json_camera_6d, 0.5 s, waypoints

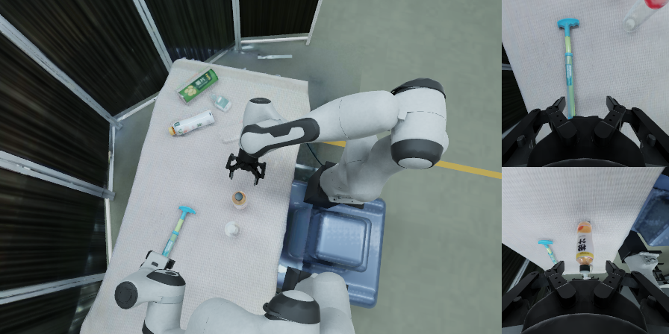R -28 50 1105, -18 80 58, 96 26 -7, 85. L -317 386 1082, 3 15 99, 92 38 -9, 85. Camera 1304, 0 -24 -97
{"right": {"position": [-0.028, 0.050, 1.105], "rotation": [0.205, -0.544, 0.814, 0.962, 0.263, -0.067], "gripper": 0.085}, "left": {"position": [-0.317, 0.386, 1.082], "rotation": [0.386, -0.914, 0.127, 0.922, 0.377, -0.090], "gripper": 0.085}}

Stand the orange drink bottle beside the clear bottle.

{"right": {"position": [-0.029, 0.052, 1.103], "rotation": [0.201, -0.543, 0.816, 0.963, 0.262, -0.063], "gripper": 0.085}, "left": {"position": [-0.317, 0.386, 1.082], "rotation": [0.386, -0.913, 0.127, 0.922, 0.377, -0.090], "gripper": 0.085}}
